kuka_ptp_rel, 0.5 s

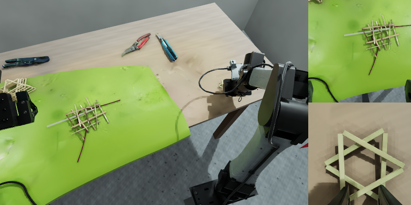R joints -31 108 59 -18 -7 -16, 356 -423 16, 40 -10 -91, -25 -97 0, 31. L joints 13 77 98 -84 7 11, 275 273 315, 46 0 -89, 0 -100 1, 98. Camera 0 8 717, 48 -13 -87, -26 -96 0

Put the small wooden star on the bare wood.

R: PTP_REL {A1 0.03, A2 0.01, A3 0.07, A4 -0.12, A5 0.01, A6 0.02}
R: GRIP(26.8)
L: GRIP(98.2)
